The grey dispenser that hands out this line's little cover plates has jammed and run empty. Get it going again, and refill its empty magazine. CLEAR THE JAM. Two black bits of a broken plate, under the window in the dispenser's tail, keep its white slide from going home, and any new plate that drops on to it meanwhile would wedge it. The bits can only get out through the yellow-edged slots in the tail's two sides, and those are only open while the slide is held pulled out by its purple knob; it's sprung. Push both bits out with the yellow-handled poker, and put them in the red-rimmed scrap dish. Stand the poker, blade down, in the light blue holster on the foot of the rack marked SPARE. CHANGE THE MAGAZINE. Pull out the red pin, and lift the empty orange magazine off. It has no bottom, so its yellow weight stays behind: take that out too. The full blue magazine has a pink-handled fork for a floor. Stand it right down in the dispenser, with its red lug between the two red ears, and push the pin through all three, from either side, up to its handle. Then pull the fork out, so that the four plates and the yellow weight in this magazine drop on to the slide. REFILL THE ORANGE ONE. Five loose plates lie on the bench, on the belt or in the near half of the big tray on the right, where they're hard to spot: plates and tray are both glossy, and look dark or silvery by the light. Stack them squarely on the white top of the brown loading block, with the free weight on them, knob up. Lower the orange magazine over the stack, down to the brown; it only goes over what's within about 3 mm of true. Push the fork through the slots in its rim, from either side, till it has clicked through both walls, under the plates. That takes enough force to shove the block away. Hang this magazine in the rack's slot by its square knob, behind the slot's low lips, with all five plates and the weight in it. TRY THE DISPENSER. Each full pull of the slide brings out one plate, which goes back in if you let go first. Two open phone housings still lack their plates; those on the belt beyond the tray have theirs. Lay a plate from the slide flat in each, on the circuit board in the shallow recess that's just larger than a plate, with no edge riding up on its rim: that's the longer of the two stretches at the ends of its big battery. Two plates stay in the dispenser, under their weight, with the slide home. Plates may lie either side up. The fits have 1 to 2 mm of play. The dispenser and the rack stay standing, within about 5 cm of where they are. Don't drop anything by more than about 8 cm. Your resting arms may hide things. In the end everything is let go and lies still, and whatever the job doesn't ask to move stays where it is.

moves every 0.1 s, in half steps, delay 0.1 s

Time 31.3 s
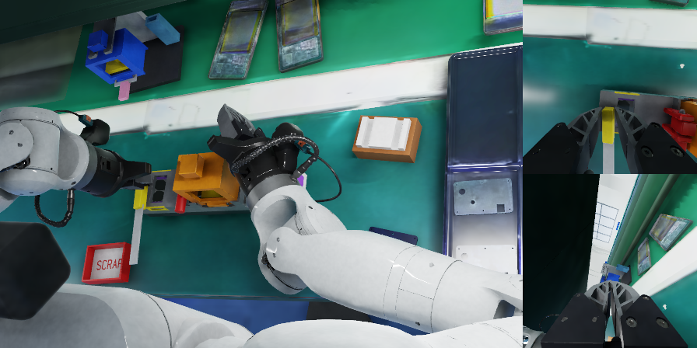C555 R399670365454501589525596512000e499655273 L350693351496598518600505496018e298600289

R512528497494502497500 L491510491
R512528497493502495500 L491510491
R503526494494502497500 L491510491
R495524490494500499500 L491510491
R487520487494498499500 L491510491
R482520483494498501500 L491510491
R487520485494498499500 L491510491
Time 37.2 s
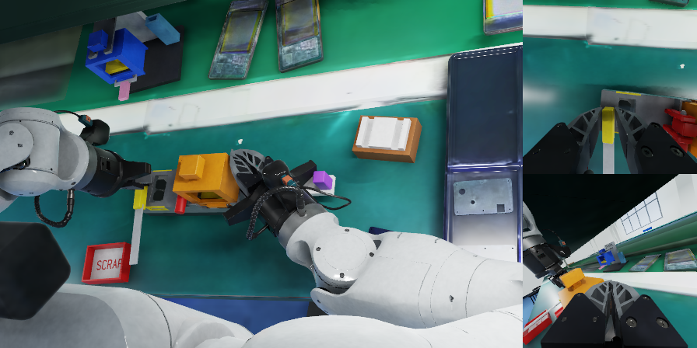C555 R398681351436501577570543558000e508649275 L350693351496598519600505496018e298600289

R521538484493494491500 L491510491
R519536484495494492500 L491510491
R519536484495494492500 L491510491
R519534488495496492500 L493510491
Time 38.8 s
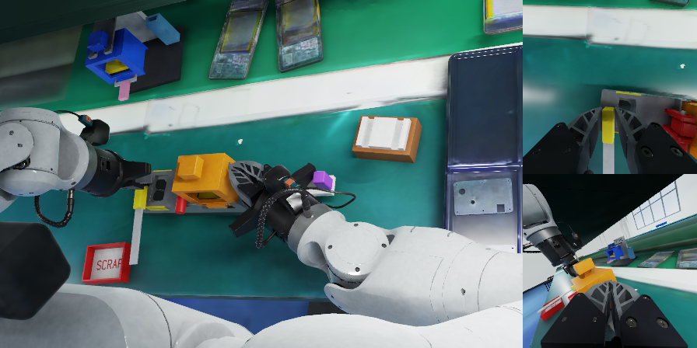C555 R397682347427502569563540566000e510646276 L350693351496598519600505496018e298600289

R503518492 L491510491
R503518492 L493510491
R503518492 L493510491
R503518492 L491510491
R503518492 L491510491
R503518492 L493510491
R503518492 L493510491
R503518492 L491510491
R503518492 L491510491
R503518492 L493510491
R503518492 L493510491
R503518492 L491510491
R503518492 L495500494
R503518492 L498488498
R503518492 L504478504
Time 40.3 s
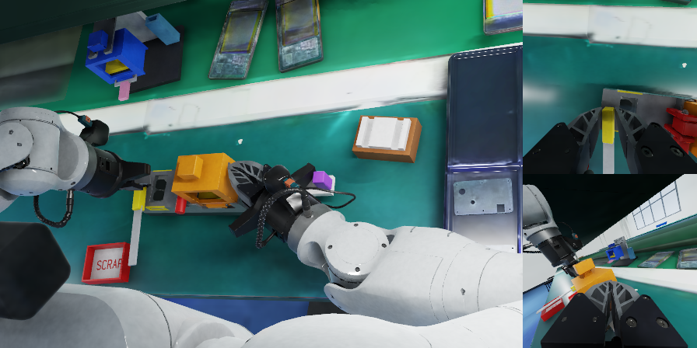C555 R396682347427502569563540566000e510647276 L349693350495598517600506497018e298600289

R503518492 L509474513
R503518492 L509478509
R503518492 L506478503
R503518492 L502486502
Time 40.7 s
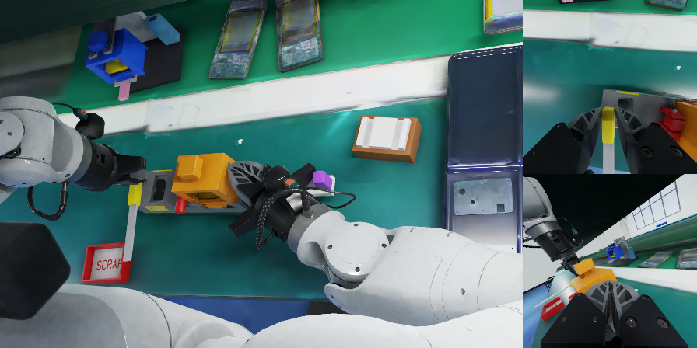C555 R396682347427502569563540566000e510647276 L350689351495599516600506497018e298600290

R503518492 L500494502
R503518492 L502498502
R503518492
R503518492
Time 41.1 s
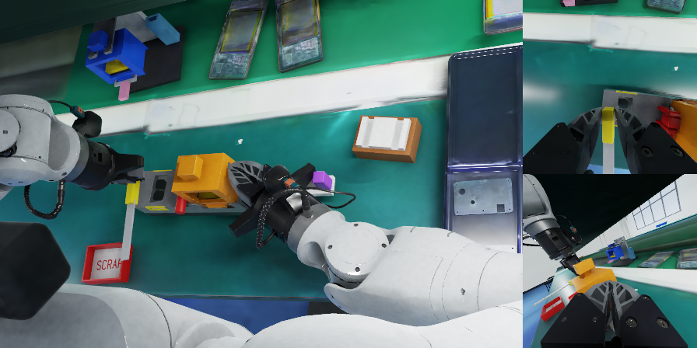C555 R396682347427502569563540566000e510647276 L350688351495598517600506497018e298600289

R503518492
R503518492
R503518492
R503518492
R503518492
R503518492
R503518492
R503518492
R503518492 L499500510e502508504
R503518492 L496504541504498500490e507528513
R503518492 L493508581506494499490e515552529
R503518492 L494510609506492499490e528570548
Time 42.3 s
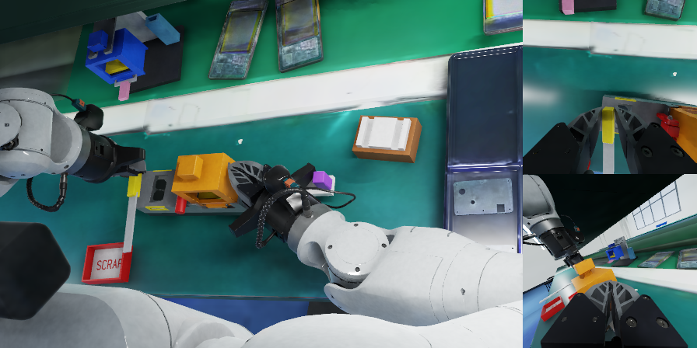C555 R396682347427502569563540566000e510647276 L350688357495598518600506497017e300604292

R503518492 L503510624506492497490e539574561
R503518492 L511508628506494497490e552570570
R503518492 L520504619e561558575
R503518492 L525498602502500502490e561542573
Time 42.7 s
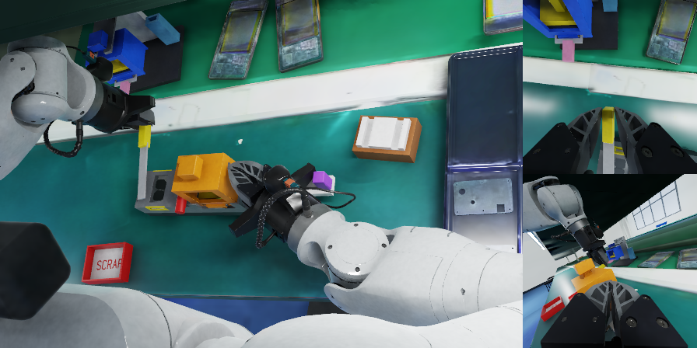C555 R396682347427502569563540566000e510647276 L352690381495598521600505500017e308618304

R503518492 L525496580e553524560
R503518492 L516496549e536512539
R503518492 L504498520e516504517
R503518492 L496500504
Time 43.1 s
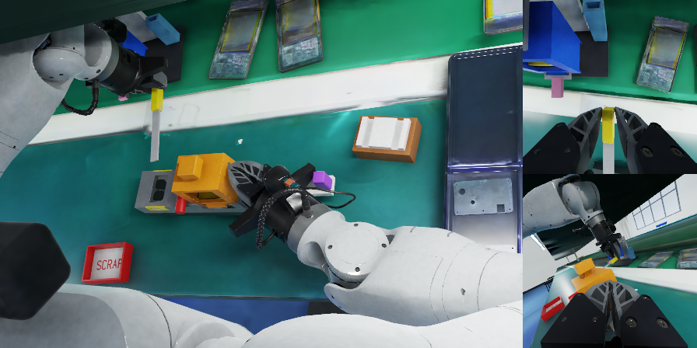C555 R396682347427502569563540566000e510647276 L356689394495597522600505500017e317623314

R503518492 L496502500
R503518492 L496502500
R503518492 L496502500
R503518492
R503518492
R503518492
R503518492
R503518492
R503518492
R503518492
R503518492
R503518492
R503518492 L502508498498502504490
R503518492 L504514498
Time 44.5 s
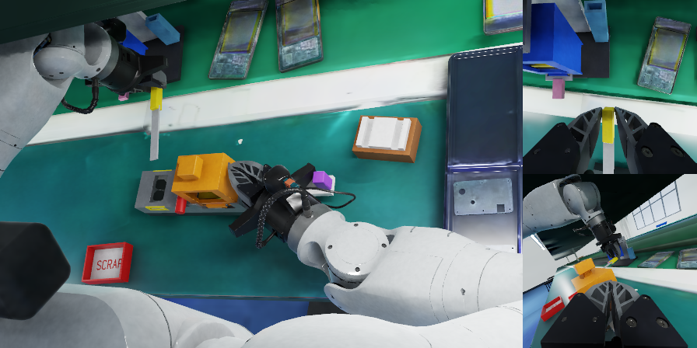C555 R396682347427502569563540566000e510647276 L356689394493597522600507500017e317623315

R503518492 L508518497498500504490
R503518492 L506514495e499480510
R503518492 L506514495498500502490e495472512
R503518492 L498508498501500506490
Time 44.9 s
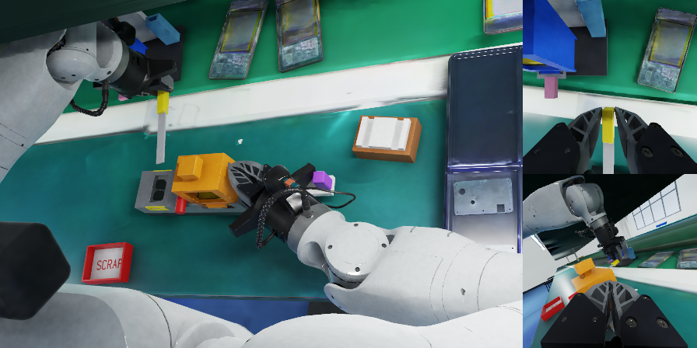C555 R396682347427502569563540566000e510647276 L357692394492597521600508500017e318623316

R503518492 L502510498
R503518492 L506510497498500502490
R503518492 L508512497e503484512
R503518492 L504508498498500502490e499478512
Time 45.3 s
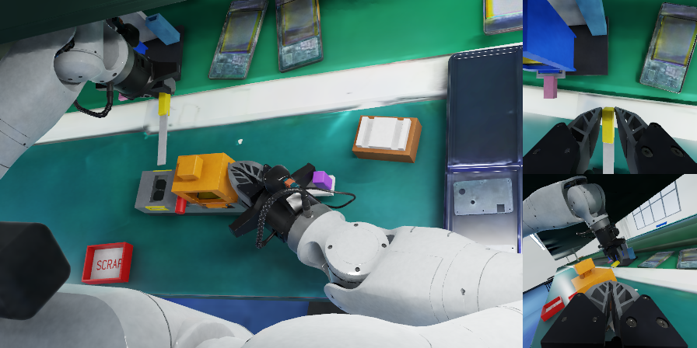C555 R396682347427502569563540566000e510647276 L357694394490597521599510500017e318621317

R503518492 L496502496
R503518492 L497502492
R503518492 L499504492
R503518492 L501504490
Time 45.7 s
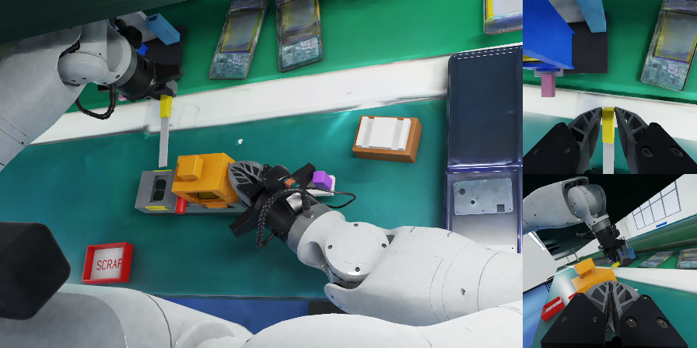C555 R396682347427502569563540566000e510647276 L357695393489597520599512500017e318618318

R503518492 L501504488e492482499
R503518492 L501502488e490478501
R503518492 L499498494
R503518492 L501498494
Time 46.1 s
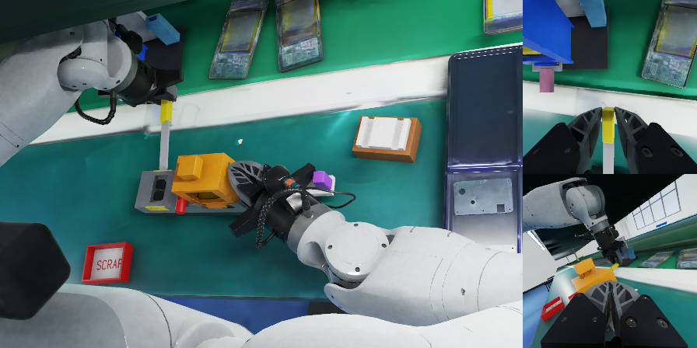C555 R396682347427502569563540566000e510647276 L357695391488597520599512500017e316616318

R503518492 L501500490
R503518492 L501500490
R503518492 L501502494
R503518492 L502502496
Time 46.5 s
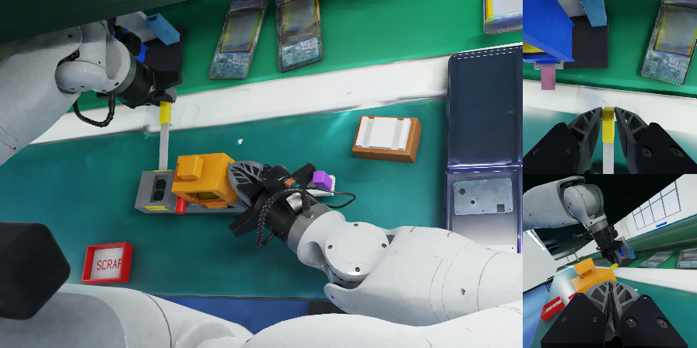C555 R396682347427502569563540566000e510647276 L357695390489597521599512500017e316615317

R503518492 L500504496
R503518492 L502504498
R503518492 L502502498
R503518492 Le498492502
R503518492
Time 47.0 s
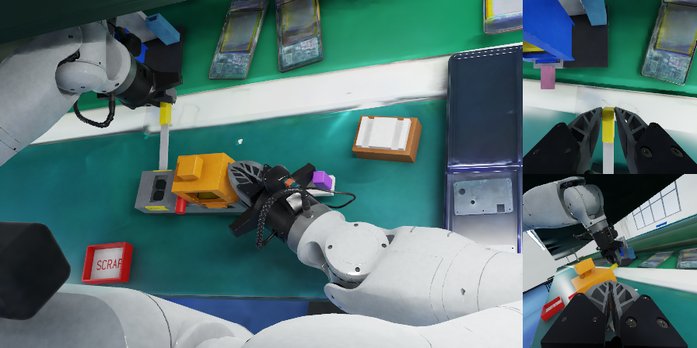C555 R396682347427502569563540566000e510647276 L357695390489597520599512500017e316615317

R503518492
R503518492
R503518492
R503518492
R503518492
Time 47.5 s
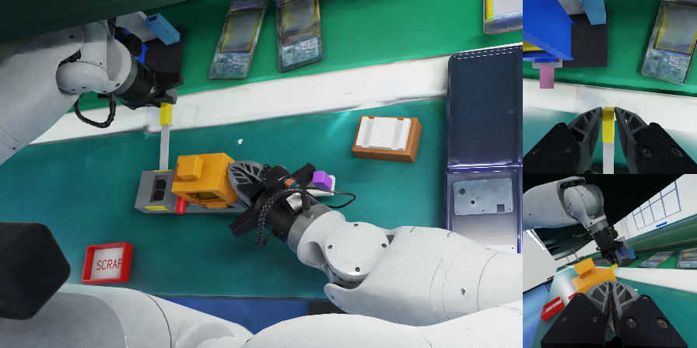C555 R396682347427502569563540566000e510647276 L357695390489597520599512500017e316614317

R503518492
R503518492
R503518492 L499502488
R503518492 L498504476496500500490
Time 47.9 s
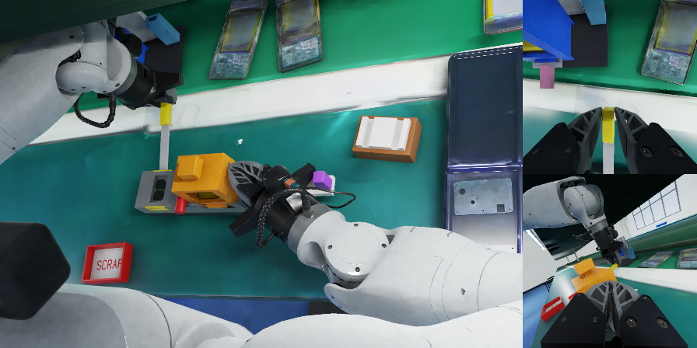C555 R396682347427502569563540566000e510647276 L357695390489597520599512500017e315614317

R503518492 L497506468494500499490
R503518492 L497506468
R503518492 L497506468496500500490
R503518492 L500510460494502501490
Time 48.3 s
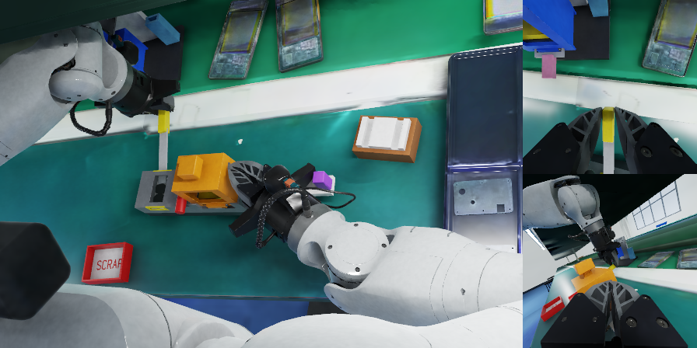C555 R396682347427501569563540566000e510647276 L356695385489598519599511501017e313613315

R503520494 L502512458494502501490
R505520493496500496500 L502512456494502501490e489486489
R505522493496500496500 L502512458e489486491
R505520493496500496500 L499504468
